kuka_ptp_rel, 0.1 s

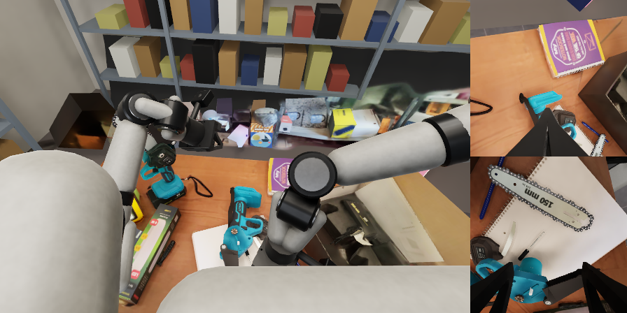R joints -71 34 -99 -123 -71 -50 -48, 235 -21 169, 1 1 -100, -85 53 -1, 61. L joints -6 21 2 -124 74 88 19, 509 100 258, 38 -56 -73, -43 -81 40, 0. Torso joints 679. Base. Camera 62 62 672, 70 0 -72, 0 -100 0

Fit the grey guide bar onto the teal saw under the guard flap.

R: PTP_REL {A1 0.42, A2 -1.10, A3 -0.19, A4 0.24, A5 -3.16, A6 -2.24, A7 2.01}
R: GRIP(62.7)
